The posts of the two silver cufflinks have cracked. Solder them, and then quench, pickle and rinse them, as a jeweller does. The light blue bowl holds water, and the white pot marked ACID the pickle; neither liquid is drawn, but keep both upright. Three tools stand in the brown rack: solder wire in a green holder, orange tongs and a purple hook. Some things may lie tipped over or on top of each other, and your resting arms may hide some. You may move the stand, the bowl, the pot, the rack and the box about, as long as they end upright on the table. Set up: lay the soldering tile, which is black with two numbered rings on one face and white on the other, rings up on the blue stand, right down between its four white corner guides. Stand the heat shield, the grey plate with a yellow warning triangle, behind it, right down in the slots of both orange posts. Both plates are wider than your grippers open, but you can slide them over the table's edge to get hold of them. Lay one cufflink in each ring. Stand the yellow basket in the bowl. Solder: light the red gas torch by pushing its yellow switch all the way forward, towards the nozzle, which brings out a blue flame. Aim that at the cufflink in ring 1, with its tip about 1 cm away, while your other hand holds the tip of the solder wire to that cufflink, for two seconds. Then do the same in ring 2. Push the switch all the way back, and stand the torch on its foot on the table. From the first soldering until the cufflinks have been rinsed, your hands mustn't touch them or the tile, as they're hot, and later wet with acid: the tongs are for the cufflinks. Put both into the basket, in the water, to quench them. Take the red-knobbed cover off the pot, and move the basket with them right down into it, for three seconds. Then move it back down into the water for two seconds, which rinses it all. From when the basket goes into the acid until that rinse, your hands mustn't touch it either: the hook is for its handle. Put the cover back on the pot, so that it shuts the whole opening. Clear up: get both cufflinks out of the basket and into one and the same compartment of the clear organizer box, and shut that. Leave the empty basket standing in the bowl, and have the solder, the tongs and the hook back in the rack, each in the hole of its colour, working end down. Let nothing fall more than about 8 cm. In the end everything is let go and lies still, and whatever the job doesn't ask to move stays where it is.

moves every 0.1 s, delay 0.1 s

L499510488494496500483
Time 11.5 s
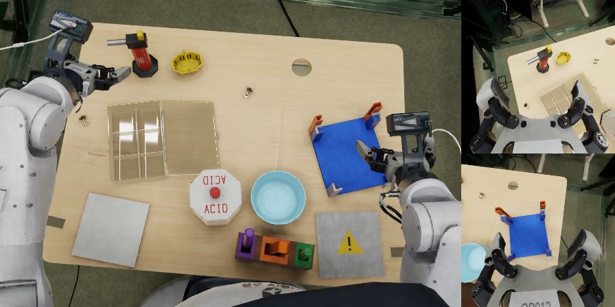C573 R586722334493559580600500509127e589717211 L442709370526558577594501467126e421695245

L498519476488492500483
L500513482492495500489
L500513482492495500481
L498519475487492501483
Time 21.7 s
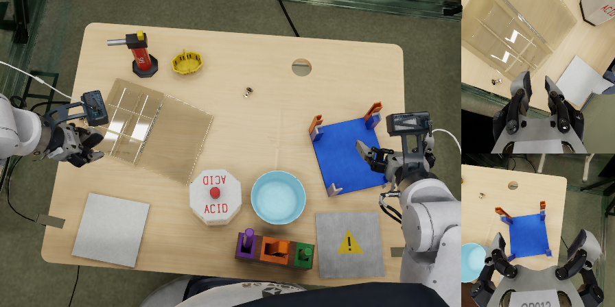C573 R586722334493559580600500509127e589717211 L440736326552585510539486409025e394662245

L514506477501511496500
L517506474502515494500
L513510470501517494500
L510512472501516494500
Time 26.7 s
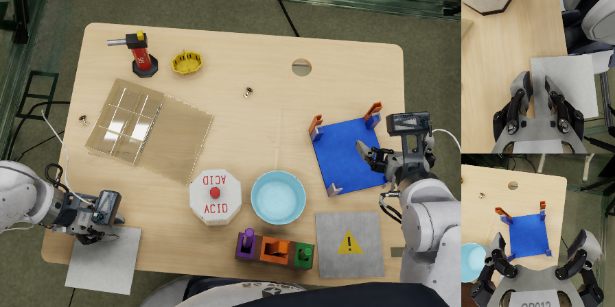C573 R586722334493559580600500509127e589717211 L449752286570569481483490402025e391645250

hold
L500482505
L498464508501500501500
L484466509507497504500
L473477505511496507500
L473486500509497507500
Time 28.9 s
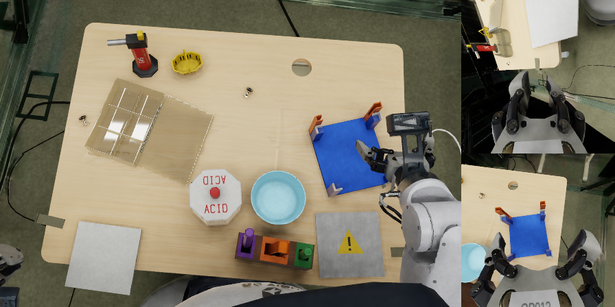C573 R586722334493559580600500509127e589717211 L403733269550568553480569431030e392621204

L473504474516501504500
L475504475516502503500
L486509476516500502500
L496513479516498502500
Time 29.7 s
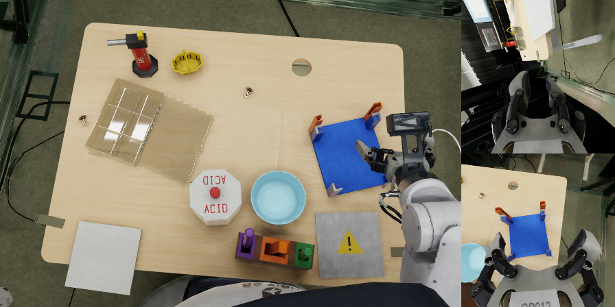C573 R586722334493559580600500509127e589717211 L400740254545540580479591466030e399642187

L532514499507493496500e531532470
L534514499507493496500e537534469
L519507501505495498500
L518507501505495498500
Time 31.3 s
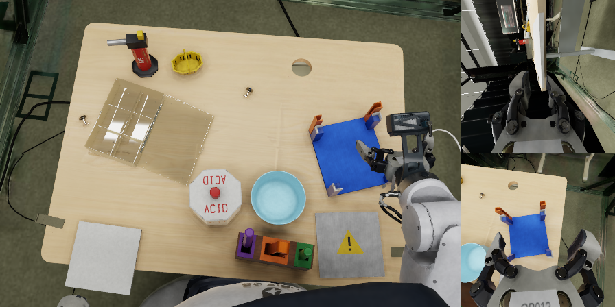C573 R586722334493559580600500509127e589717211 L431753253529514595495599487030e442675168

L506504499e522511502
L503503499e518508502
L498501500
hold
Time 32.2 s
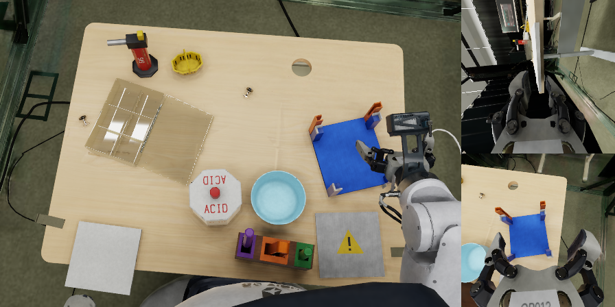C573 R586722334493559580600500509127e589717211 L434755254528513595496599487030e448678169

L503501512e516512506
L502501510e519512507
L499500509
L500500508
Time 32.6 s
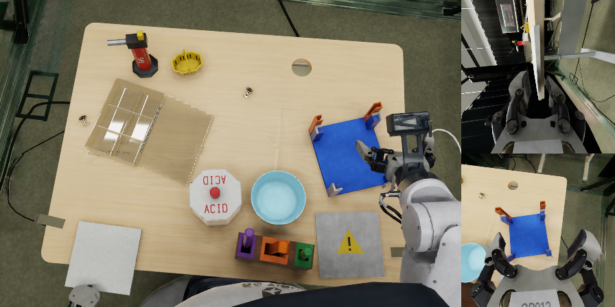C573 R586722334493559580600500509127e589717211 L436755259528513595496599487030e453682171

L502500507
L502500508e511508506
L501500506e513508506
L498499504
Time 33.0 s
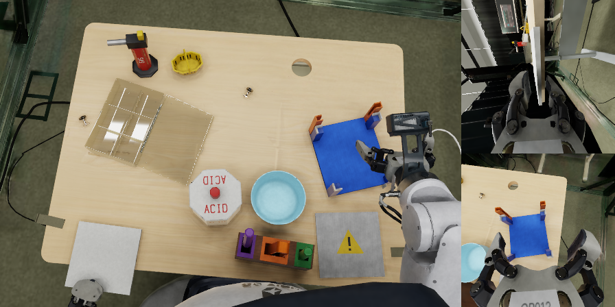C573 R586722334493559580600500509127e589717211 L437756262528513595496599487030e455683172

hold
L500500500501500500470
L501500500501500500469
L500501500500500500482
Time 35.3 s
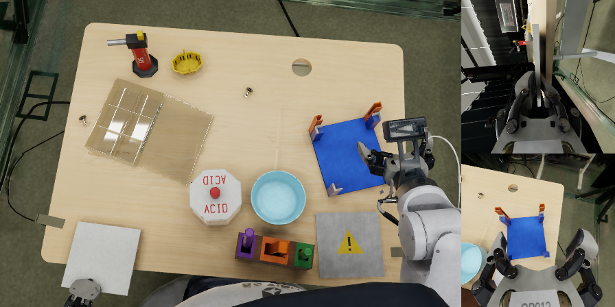C573 R586721333494553585599492512121e590716206 L436750262528514595497599486008e458680170

R497500492507495492492 L491465517496498493493
R496500492507495492495 L490463519496499493493
R495501492507495492492 L490464520495499492493
R495501492507495492492 L489465522494499492493
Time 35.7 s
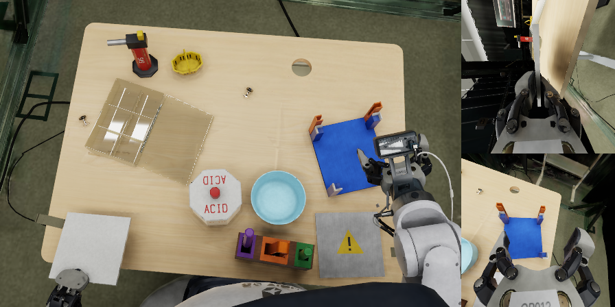C573 R585720331494544590596479517112e593713198 L432738267527520594508597477007e457673165

R495501491507495492495 L490465522495499492493e480484493
R496501491507495492492 L490465522495499491493e477485494
R496501492507495492493 L492467521494500491493
R496501492507496492495 L491466522495500491493
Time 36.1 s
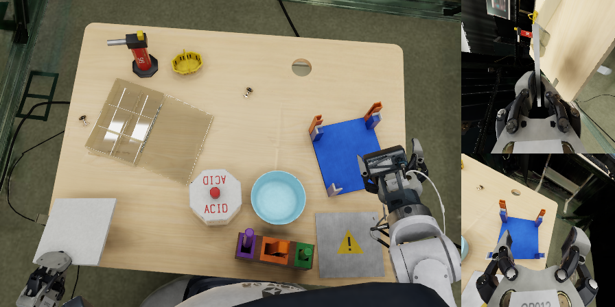C573 R583719328492534594592466520101e596710191 L427726274527527592523591466007e450667162

R496502492506496492491 L491466522495499491493
R496503492506495492492 L490466522494499491493
R497502492507495493495 L491466522494500492493e474492503
R497503492507496493492 L491465522495500492493e472493505
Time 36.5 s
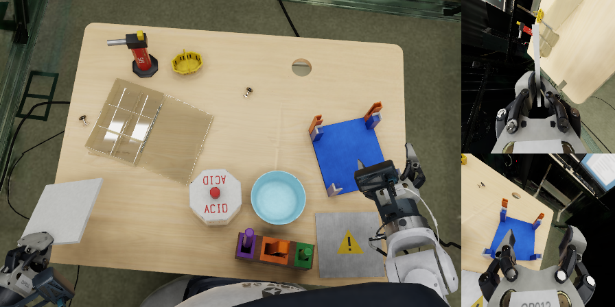C573 R581717326489524597586453521092e600706186 L423715282529534589537582457007e442665163

R497502492507496492492 L491466522494500491493
R496502492507495492495 L491467522494499491493
R497502492507495492492 L491465523495499492493
R497503492507496492493 L491465523495499492493
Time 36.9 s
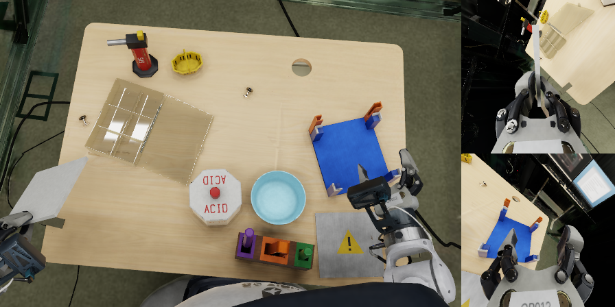C573 R580717323485513598578441520083e603703182 L418704289532540586549570448007e432663166

R497503493506496492495 L491465523495500492493e465492515
R496502493507495492492 L492465524495500491493e460483517
R496501492508495491492 L492470521492500491493
R497503492506496492495 L493472519494500492493
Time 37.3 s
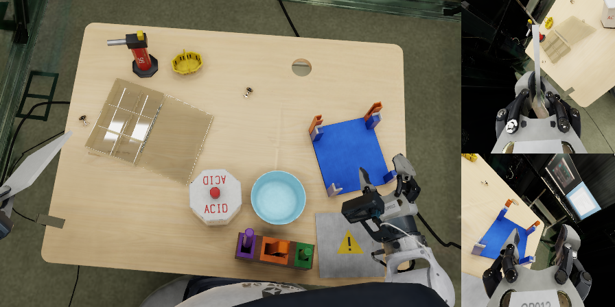C573 R579716320480503598569430517073e606700181 L414692298537545581559556442007e418660173

R496502492508495491492 L504476525493501490493e461467523
R496500491511493489492 L514482529490502487493e455453531
R496502491509494490488 L525499523489505491493
R498503492507496491492 L529507518492506493493
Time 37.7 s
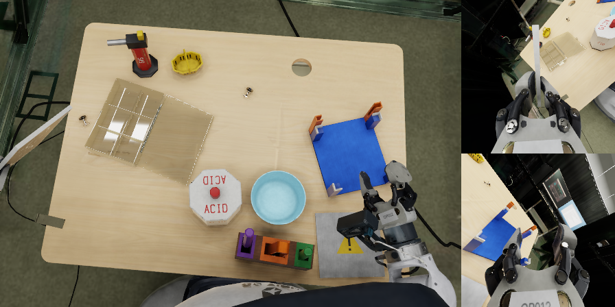C573 R577715317472493596557419511062e609699180 L416684307545549575566538435007e404649182

R497501493507496492495 L534509516494506492493
R498502496504497495500 L522506510497503495493e486482519
R499502496504497495492 L522507509496504495493e486480521
R497499494506496493493 L529510512494505493493
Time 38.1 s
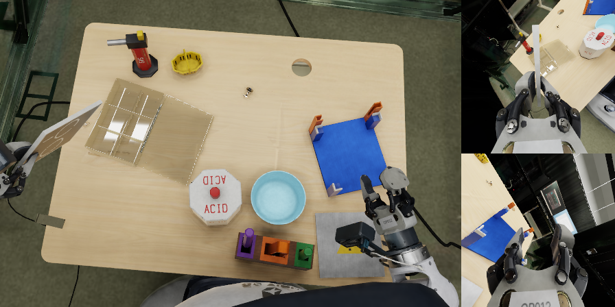C573 R576715314466488593549413506055e611698181 L426688312554550567564527428007e396643192

R498500494507496492500 L534511515494505493493
R499500496505497495500 L523507509496503495493
R499501497504497495492 L523507509496504495493
R498498495507497493492 L529509513494504493493
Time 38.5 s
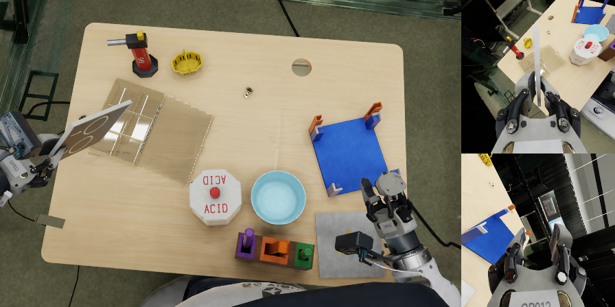C573 R574715312460483590541409501048e613697181 L437692317562551560561517423007e391639203

R498499494508496492495 L535510515493505492493
R499500497504497495500 L522506510496504495493
R500500498504498495492 L523505508496502495493
R498498495507496493492 L531506510494501493493
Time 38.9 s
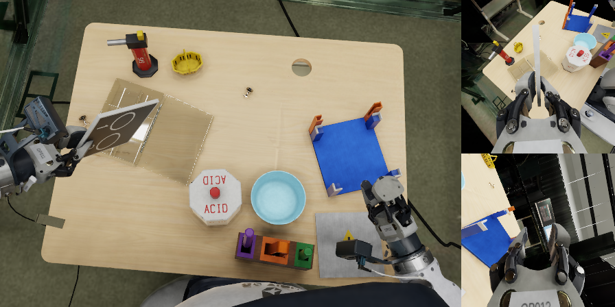C573 R573714310454479586533406495041e614697182 L447696321569550552558505419007e388637216

R498499494508496492495 L538508509493503492493
R500500497505498495500 L524505506495502495493
L524504503494500495493
L532503503492498492493
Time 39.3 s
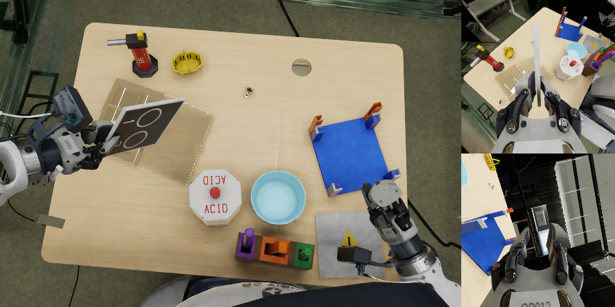C573 R572714308449476583525404488035e615697183 L458698324574549547556494418007e387635227

L540504501491499492493
L526503500494500495493
L526502499493499495493
L533502501491497492493
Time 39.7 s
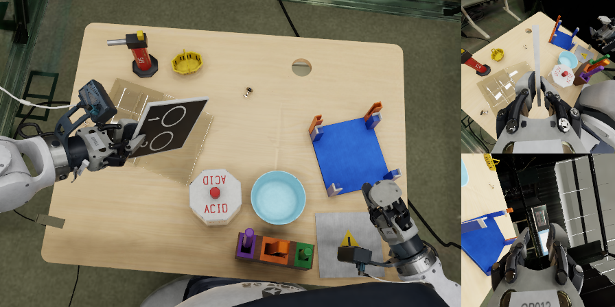C573 R572714308449476583525404488035e615697184 L469700325577547543557480420007e387634236

L541502499491499492493
L525502498494499495493
L525501498494499495493e504505515
L532502500491497493493
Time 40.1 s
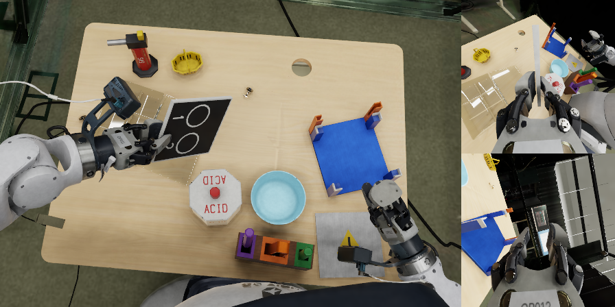C573 R573714308449476582525404488035e615697184 L481701325580544541557467425007e389633245

L541502499490498492493
L526501499494499495493
L525501499494499495493
L531501501491497493493
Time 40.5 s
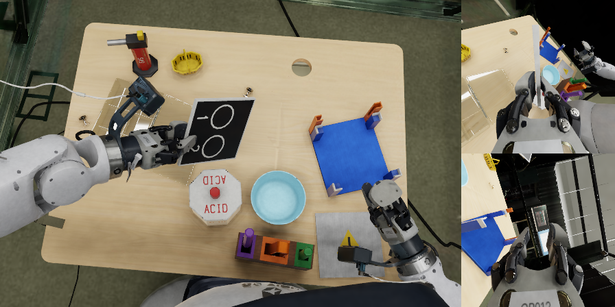C573 R573714308449476582525404488035e615697184 L492703325582542538556454431007e392635254

L539502499491498492493
L524501500495499495493
L524502499494499495493
L531502502491497493493
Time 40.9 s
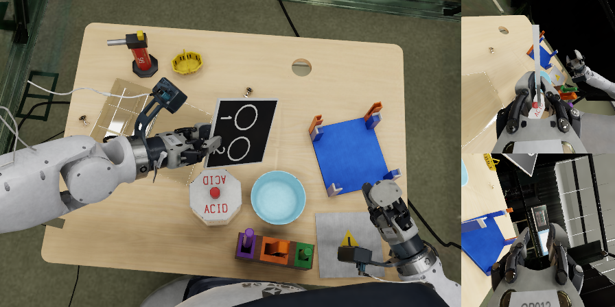C573 R573714308449476582525404488035e615697184 L504704325585539536553442438007e396638263

L539502499490498492493e516517523
L523501500494499495493e509513512
L523501500494498495493
L531502502491497494493
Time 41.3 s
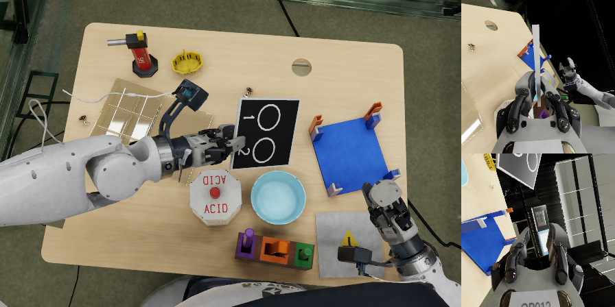C573 R573714308449476582525404488035e615697184 L515705326587535535549431447007e401642270

L540502498490498492493
L524501500494498495493
L523502500494499496493
L530502502491497494493
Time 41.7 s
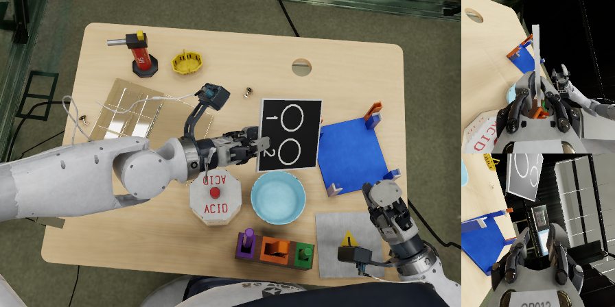C573 R573714308449476582525404488035e615697184 L527706326589531534544422456007e408647277

L538502499490497492493e522524514
L524502499494499495493e513518507
L524501500494498495493
L531501502491497493493
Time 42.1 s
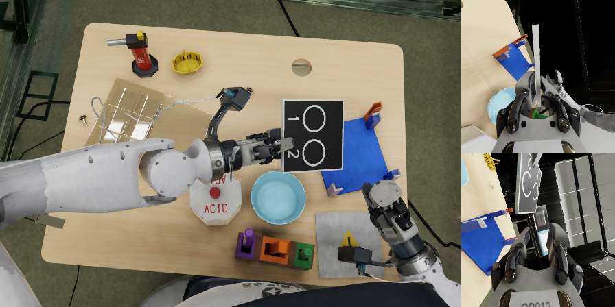C573 R573714308449476582525404488035e615697184 L538707326590527533539414467007e415654281

L536502498490498493493
L523502500494498495493
L519501500495499496493
L519501501494499496493
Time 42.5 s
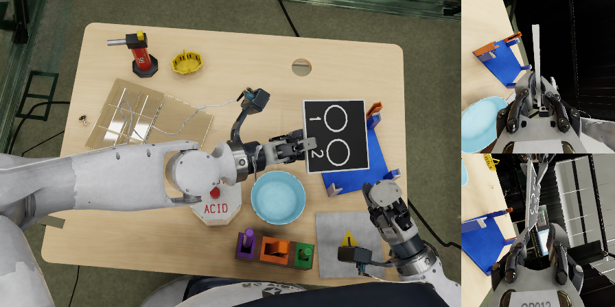C573 R573714308449476582525404488035e615697184 L549708326591523533532408477007e423659285

L519499500495499496493e513514501
L515500500496499497493e510513500
L512500500497499498493
L510500499497499498493
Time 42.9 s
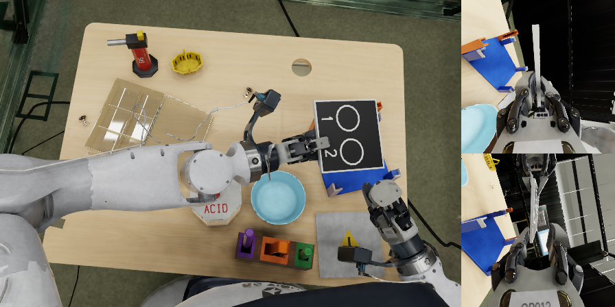C573 R573714308449476582525404488035e615697184 L555709327592521533528406483007e427664285

L509499499497499498493
L508499500
L508499500498500498493
L508499500497499498493
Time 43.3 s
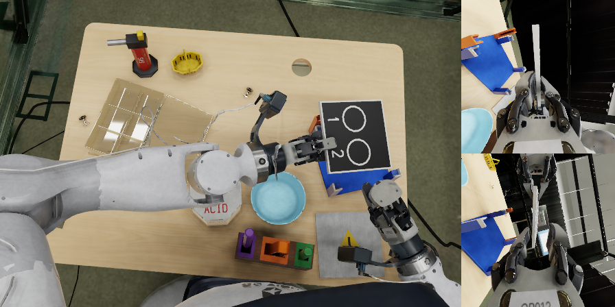C573 R573714308449476582525404488035e615697184 L558709327592520533526405485007e429666286

L507500499
L504498499
L502499500
hold
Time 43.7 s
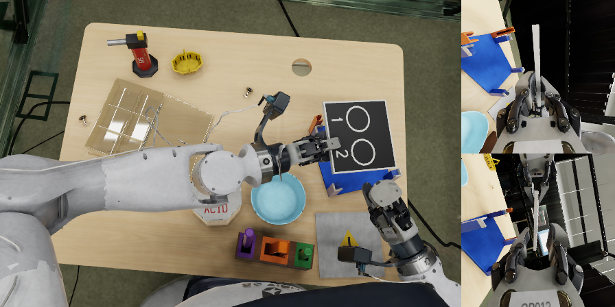C573 R573714308449476582525404488035e615697184 L560709327592519534525404487007e431667286

hold
L501498499
L501498499
L501498499
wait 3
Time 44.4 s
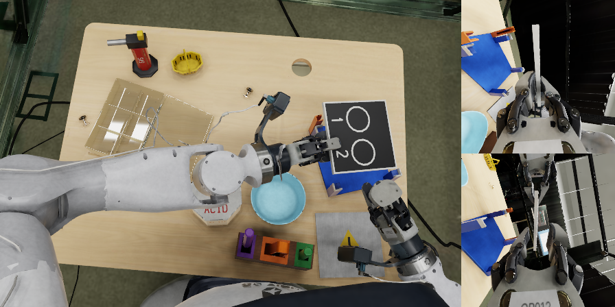C573 R573714308449476582525404488035e615697184 L560709327592520534525404488007e431667286

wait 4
R494498510500499501500
R490497517499499502500
R489496518
R491497514
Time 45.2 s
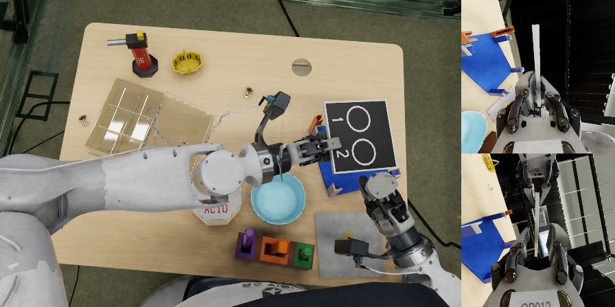C573 R570713312448476582526404489035e615699187 L560709327592520534525404488007e431666286

R495498507
R496498506
R495499507499500502500
R495498508
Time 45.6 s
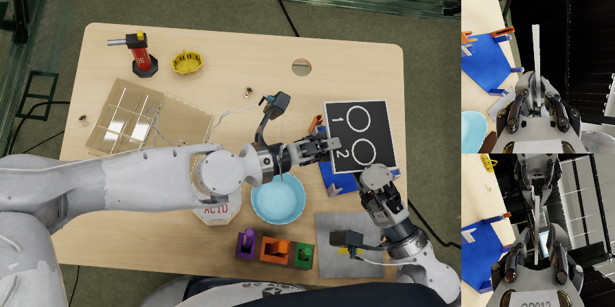C573 R568712316448476582527404489035e614701189 L560709327592520534525404488007e431666286

R496499507
R497499506
R497499505
R496499505
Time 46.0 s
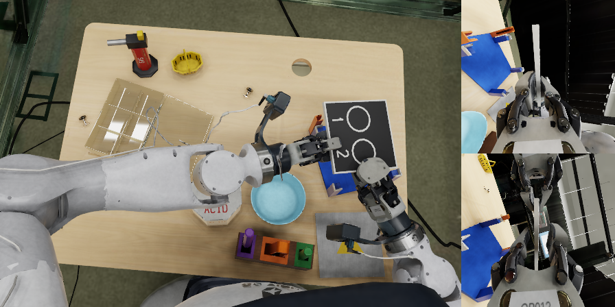C573 R567712318448476582528405489035e614703192 L560709327592520534525404488007e431666286

R497499504
R498500502
hold
R499501501500500500466
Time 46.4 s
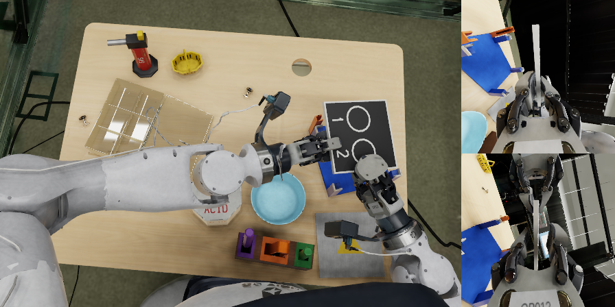C573 R566711319448476582528405489035e613703193 L560709327592520534525404488007e431666286

R500501501500500500466
R500500500500501501479
R500499500500501501494
R500500500500500500494
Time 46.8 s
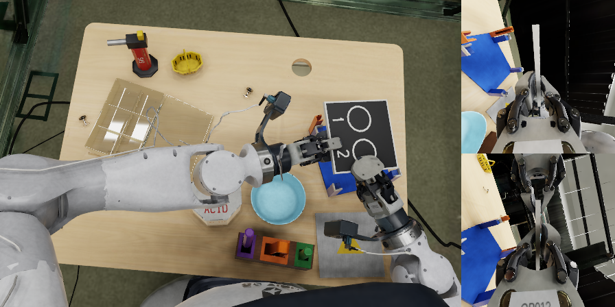C573 R566712319448476582528405489007e613703193 L560709326592519534525404488007e431666286

R500500500500500500494
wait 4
L500501500500500500525
L500501500500500500525
L500500500500500500519
hold
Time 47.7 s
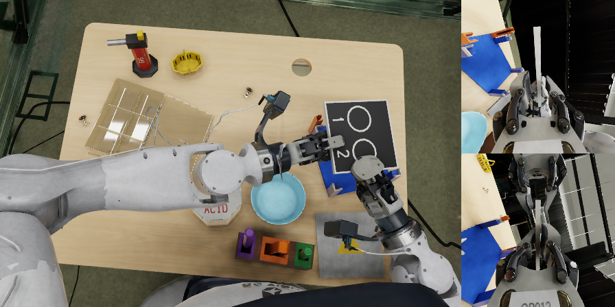C573 R566712320448476582528405489008e613703193 L560709327592519534525404488029e431666286

hold
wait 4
L487497494
L473494489
L478496493
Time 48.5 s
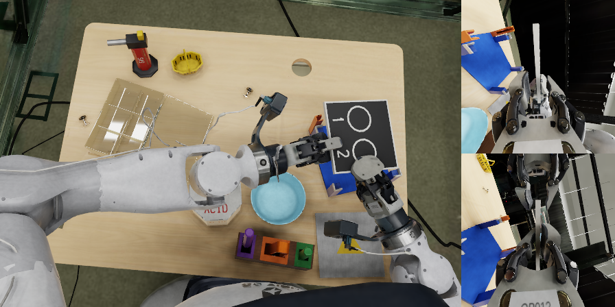C573 R566712320449476582528405489008e613703193 L557708325592520534525404488031e428666285

L479495492
L473493489
L479496493
R504512500498498495494 L493498497
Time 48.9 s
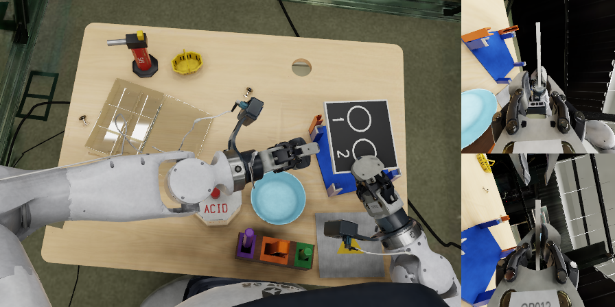C573 R566712320449476582528405489008e614703193 L547706322592520534525404488031e419662281

R509524501496497489494 L500498498
R512531502495496487494
R511528502497497489494
R509524502498498491494
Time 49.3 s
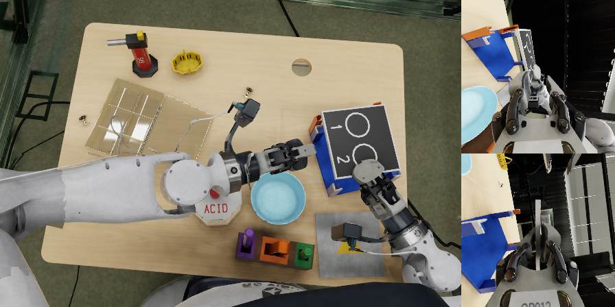C573 R569721320442487581515401495008e618702195 L546706321592520534525404488031e418662280

R506519502498498494494
R505516502498498495494
R504513501499498496494
R503511501499499497494
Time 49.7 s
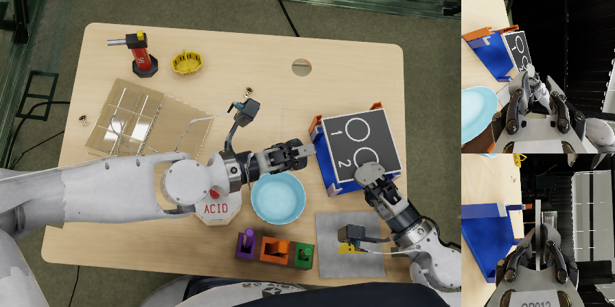C573 R571729320439495579506400498008e620701197 L546706321592520534525404488031e418662280

R502509501499499497494
R502507501
R502506501499499498494
R501506500
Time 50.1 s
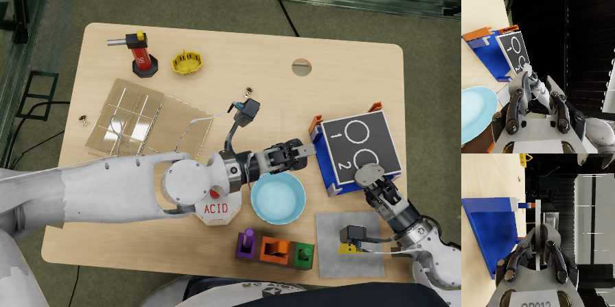C573 R572732320438498579503400499008e620701198 L546706321592519534525404488031e418662280

R502507500499500498494
R501505500
R501502501
hold
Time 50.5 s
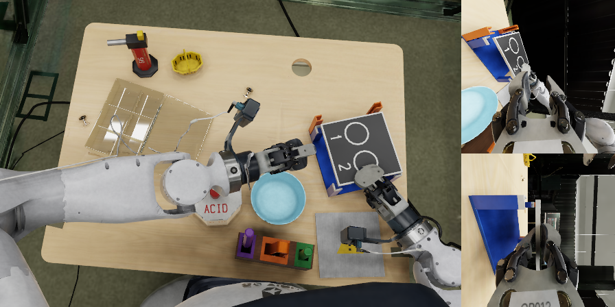C573 R573734320438499579501400500008e620701199 L546706321592519534525404488031e418662280

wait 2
R500504501500499499494
R499508501500498500494
R499506500
R500504500
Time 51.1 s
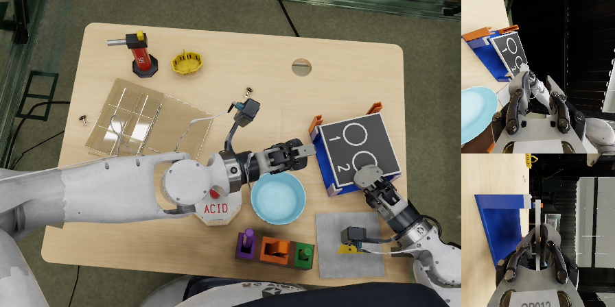C573 R573736320437500578500400500008e620702200 L546706321592519534525404488031e418662280

R500505500
R500505501
R499505501
R499505500
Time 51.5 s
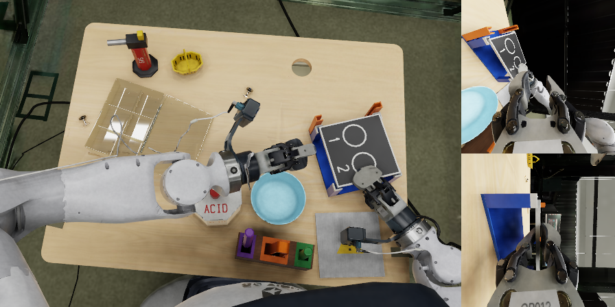C573 R573738320437500578501400500008e620702201 L546706321592519534525404488031e418662280

R500506500
R500504500
R500504499
R500505499
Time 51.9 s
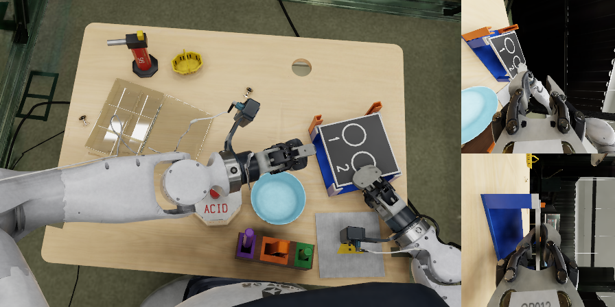C573 R573738321437499577501400499008e619703201 L546706321592519534525404488031e418662280

R500505499
R500505498
R500505498
R500505499
R500505498
R500505498
R500505498
R500505498
R500505499
R500505498
R500504498498500499494
R500503498497500498494
R500502499497500499494
R499499499
hold
